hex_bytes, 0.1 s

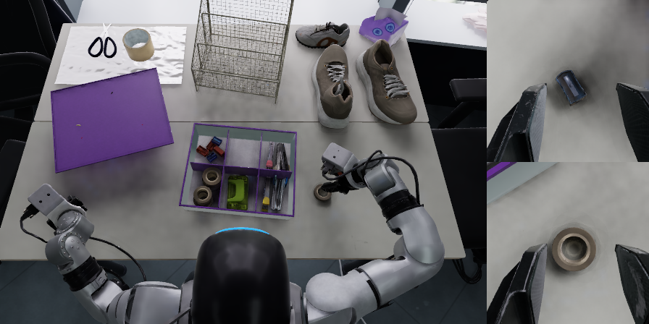R 226 775 302, -39 90 21, 58 6 81, 44. L -433 784 232, -58 66 48, 64 2 77, 45. Camera 851, 1 91 41, 100 -1 0

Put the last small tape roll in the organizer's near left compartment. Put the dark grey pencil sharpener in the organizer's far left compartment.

7E28197F87FE80480C6EF8008008008008008006EE
